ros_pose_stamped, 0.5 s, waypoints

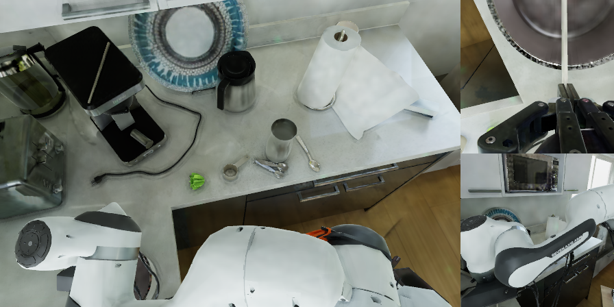R 602 322 141, 12 -17 -98, 72 69 -3, 5. Camera 305 210 930, 35 -29 -89, -65 -76 -1
pose: {position: {x: 0.6020, y: 0.3216, z: 0.1407}, orientation: {x: 0.388, y: 0.916, z: -0.054, w: 0.089}}
gripper: {position: 0.0054}

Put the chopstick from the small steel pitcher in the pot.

pose: {position: {x: 0.6041, y: 0.3174, z: 0.1298}, orientation: {x: 0.406, y: 0.908, z: -0.044, w: 0.091}}
gripper: {position: 0.0236}
